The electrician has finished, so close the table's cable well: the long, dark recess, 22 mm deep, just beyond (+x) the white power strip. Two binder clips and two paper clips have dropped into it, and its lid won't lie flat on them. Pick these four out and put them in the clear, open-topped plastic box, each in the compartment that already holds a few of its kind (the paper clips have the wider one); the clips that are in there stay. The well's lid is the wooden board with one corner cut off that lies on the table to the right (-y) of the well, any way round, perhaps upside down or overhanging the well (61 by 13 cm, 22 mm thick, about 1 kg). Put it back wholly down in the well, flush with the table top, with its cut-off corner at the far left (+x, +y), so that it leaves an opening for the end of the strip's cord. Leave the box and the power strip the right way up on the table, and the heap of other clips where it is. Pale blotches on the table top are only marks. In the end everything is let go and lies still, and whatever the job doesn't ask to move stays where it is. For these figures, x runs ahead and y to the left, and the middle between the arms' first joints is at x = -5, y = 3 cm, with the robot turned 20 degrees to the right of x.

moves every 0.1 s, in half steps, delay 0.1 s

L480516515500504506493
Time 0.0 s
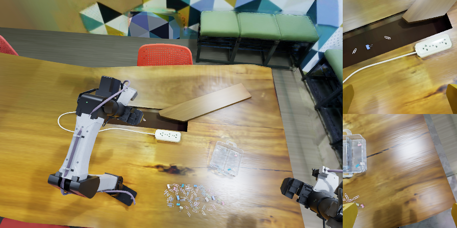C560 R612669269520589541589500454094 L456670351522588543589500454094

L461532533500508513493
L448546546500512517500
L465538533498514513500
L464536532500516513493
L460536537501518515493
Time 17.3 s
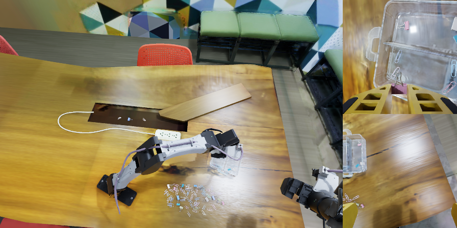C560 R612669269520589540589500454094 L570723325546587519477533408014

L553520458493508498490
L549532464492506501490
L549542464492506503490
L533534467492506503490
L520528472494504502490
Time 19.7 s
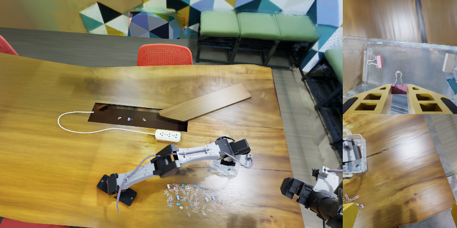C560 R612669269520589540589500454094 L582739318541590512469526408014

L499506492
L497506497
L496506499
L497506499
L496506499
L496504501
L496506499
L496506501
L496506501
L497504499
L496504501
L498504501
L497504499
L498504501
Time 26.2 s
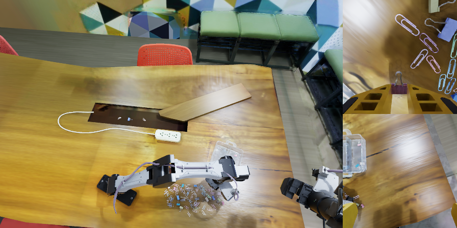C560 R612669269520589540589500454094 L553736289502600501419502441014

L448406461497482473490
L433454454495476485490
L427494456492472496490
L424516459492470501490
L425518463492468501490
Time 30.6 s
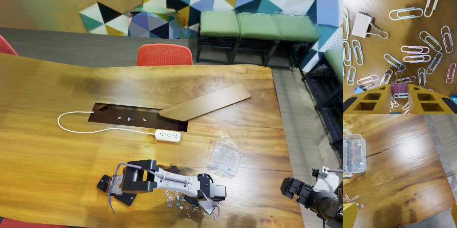C560 R612669269520589540589500454094 L527741273499600500436499423020

hold
hold
hold
hold
hold
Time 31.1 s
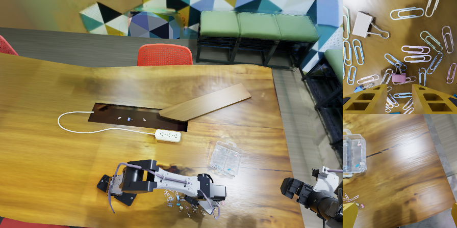C560 R612669269520589540589500454094 L527741274499600501436500423024

hold
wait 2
L502504499
L504510499
L504512499
L501518497
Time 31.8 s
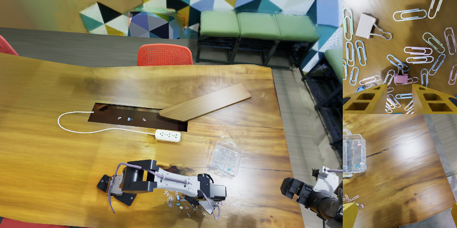C560 R612669269520589540589500454094 L528741274500600501436501423024

L501522497
L501520497
L499514496
L497508497
L499506496
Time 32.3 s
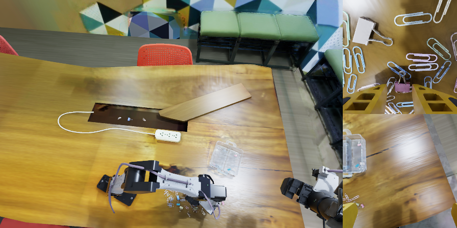C560 R612669269520589540589500454094 L528743274499600501436501423024

L499506496
L499506496
L499506496
L499506496
L499506496
L499504496
L497504499
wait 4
L499504498
L499506498
L497506499499500503475
L497504499499500503475
L499502498498500501487
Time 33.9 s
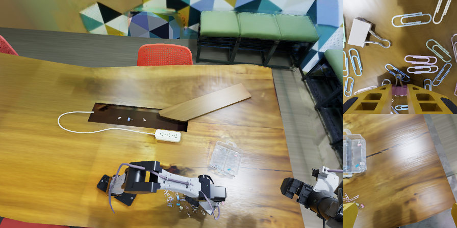C560 R612669269520589540589500454094 L528744273499600501436500423014

L500500500498500501487
L500500500498500501487
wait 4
L508456497498500488490
L516412497497500473490
L532372506494498460490
L549344513495496449490
L563376529495492455490
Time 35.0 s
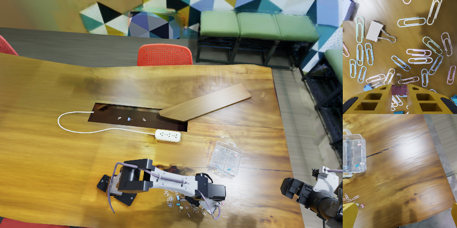C560 R612669269520589540589500454094 L530735273509600500436506423014

L573416546496490465490
L581440554498488469490
L583456556500490475490
L581472554499490479490
L579480557500490481490
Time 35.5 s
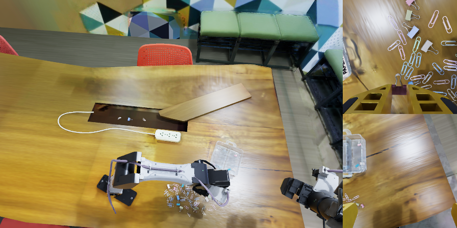C560 R612669269520589540589500454094 L543723283528596501445517418013

L558480539499494485490
L561474540500494483490
L569472546500492481490
L581474554501490478490
L558476543501492485490
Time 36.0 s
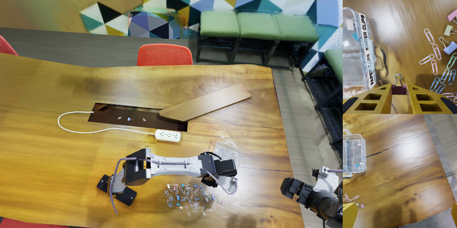C560 R612669269520589540589500454094 L554724292534594503452520415013

L558476543501492485490
L568474548502490482490
L579474557502488480490
L556478546501492485490
L555480549501490485490
